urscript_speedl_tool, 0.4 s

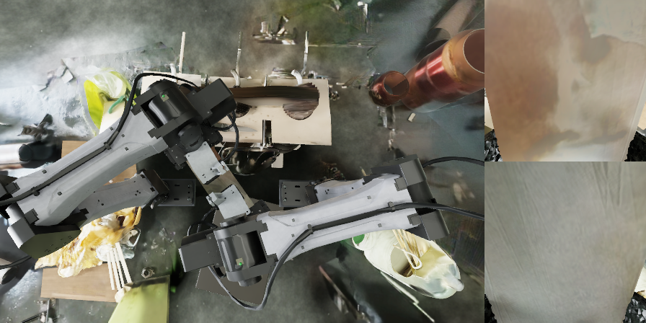R 20 596 -75, 9 100 -2, 81 -6 58, 75. L -109 598 108, -4 100 -5, -81 -6 -58, 74. Camera 1192, 0 99 13, 100 0 0

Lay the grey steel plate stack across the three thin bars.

speedl(in_tool([0.000, 0.001, 0.000, 0.00, -0.01, -0.01]), a=5) # right
rq_move(105) # right
speedl(in_tool([-0.001, 0.001, 0.001, 0.00, 0.00, -0.01]), a=5) # left
rq_move(106) # left
